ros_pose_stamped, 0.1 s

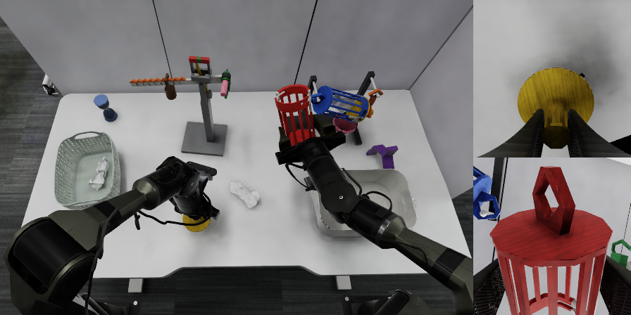R 378 -128 265, 92 20 -33, -26 95 -17, 71. L 241 118 81, -4 -2 -100, -41 -91 4, 17. Camera -1 11 857, 46 0 -89, -1 -100 0
right_pose: {position: {x: 0.3779, y: -0.1284, z: 0.2647}, orientation: {x: -0.158, y: 0.802, z: 0.010, w: 0.577}}
right_gripper: {position: 0.0710}
left_pose: {position: {x: 0.2413, y: 0.1181, z: 0.0815}, orientation: {x: 0.977, y: -0.212, z: -0.017, w: 0.015}}
left_gripper: {position: 0.0173}

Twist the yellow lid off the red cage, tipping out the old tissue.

right_pose: {position: {x: 0.3779, y: -0.1258, z: 0.2631}, orientation: {x: -0.164, y: 0.803, z: 0.016, w: 0.572}}
right_gripper: {position: 0.0306}
left_pose: {position: {x: 0.2435, y: 0.1179, z: 0.0687}, orientation: {x: 0.978, y: -0.206, z: -0.017, w: 0.011}}
left_gripper: {position: 0.0000}
